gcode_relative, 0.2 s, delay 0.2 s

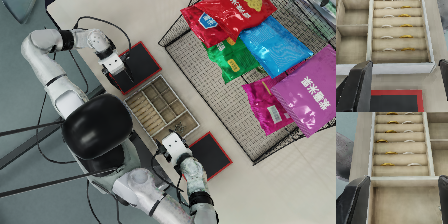R 153 -62 82, 2 83 -56, 100 -2 0, 45. L 157 151 81, -3 -83 -56, -100 4 0, 44. Camera 74 -173 1220, 12 15 -98, 79 -61 0

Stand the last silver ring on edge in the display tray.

T1 G91 G1 X0.0 Y0.0 Z0.0 A0.0 B0.0 C0.0 S45.3
T2 G91 G1 X0.4 Y0.3 Z0.1 A0.0 B0.0 C0.0 S44.6
